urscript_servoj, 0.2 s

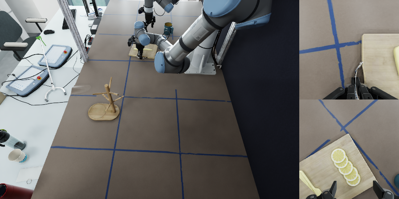R joints 43 -75 111 -91 117 97, 436 -319 117, -1 0 -100, -65 -76 0, 88. L joints -30 -153 -58 -102 -110 -59, 501 -39 14, 0 0 -100, -16 -99 0, 9. Camera 379 1117 999, 2 -58 -82, -100 -4 0
servoj([0.7438, -1.3072, 1.9377, -1.5919, 2.0486, 1.6943]) # right
rq_move(0) # right
servoj([-0.5266, -2.6655, -1.0121, -1.7815, -1.9211, -1.0318]) # left
rq_move(230) # left

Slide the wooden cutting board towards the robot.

servoj([0.7410, -1.2721, 1.8771, -1.5654, 2.0475, 1.7389]) # right
servoj([-0.5265, -2.6655, -1.0135, -1.7784, -1.9204, -1.0318]) # left
rq_move(254) # left
